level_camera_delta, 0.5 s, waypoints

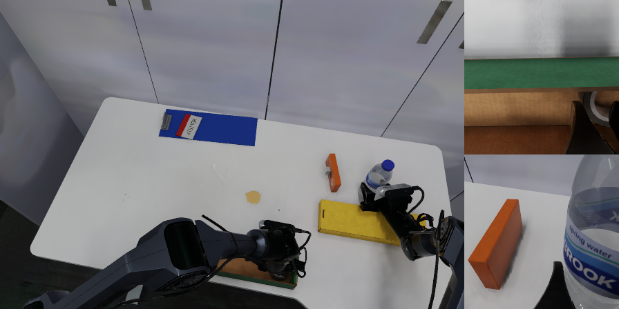R 420 903 440, -17 37 92, 98 1 18, 55. L 105 917 207, 0 100 0, 98 0 -18, 26. Camera 958, 0 85 52, 100 0 0

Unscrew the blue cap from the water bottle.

R463448501498496496489 L478422520500507498501
